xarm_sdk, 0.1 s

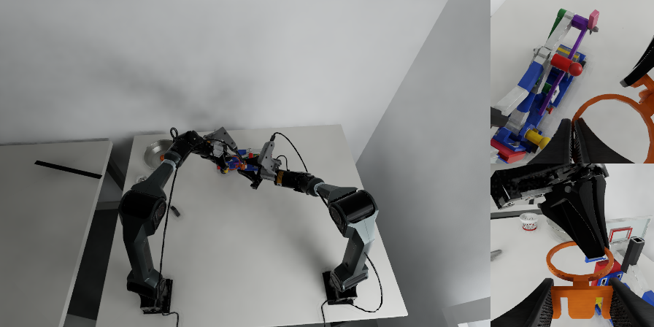R 381 -3 181, 44 85 -28, 90 -43 12, 43. L 426 58 183, 30 -56 -77, -88 -48 1, 6. Camera -187 15 1029, 57 -2 -82, -4 -100 -1
right.set_servo_cartesian([381.3, -2.8, 181.0, 156.5, -72.4, 87.1])
right.set_gripper_position(393)
left.set_servo_cartesian([425.6, 58.2, 182.5, 179.2, -39.4, -60.9])
left.set_gripper_position(52)

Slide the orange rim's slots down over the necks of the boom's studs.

right.set_gripper_position(12)
left.set_servo_cartesian([426.3, 58.9, 183.4, 179.4, -39.4, -61.1])
left.set_gripper_position(0)
